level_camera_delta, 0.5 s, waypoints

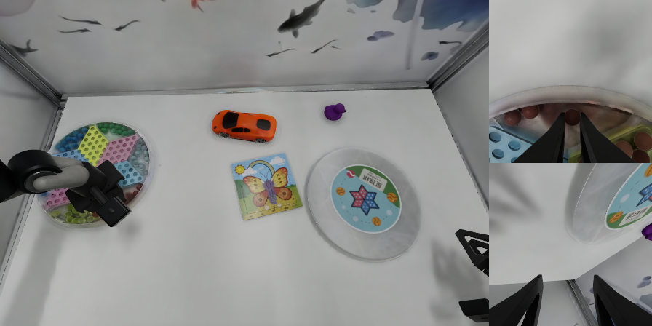R 455 466 33, -8 72 69, -80 -46 38, 44. L -290 531 128, 13 98 -12, -68 0 -73, 13. Camera 551, 1 92 39, 100 -1 0

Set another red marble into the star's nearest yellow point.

R500500500500500500502 L499470499500500500496
